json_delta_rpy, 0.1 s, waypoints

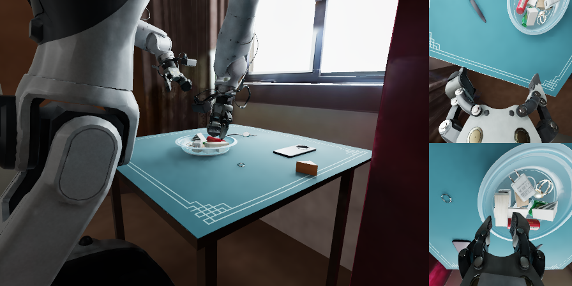R 350 -4 63, -21 0 -98, 0 100 0, 41. L 399 325 202, 15 -45 -88, -95 -32 0, 120. Camera -192 -656 259, 61 75 -25, 78 -63 0

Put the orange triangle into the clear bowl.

{"right": {"position": {"x": 7.7, "y": -18.8, "z": 42.3}, "rotation": {"roll": -0.1, "pitch": -1.0, "yaw": -5.1}, "grip": 0.35}, "left": {"position": {"x": 0.0, "y": 0.3, "z": -0.1}, "rotation": {"roll": 0.7, "pitch": 0.1, "yaw": -0.4}}}
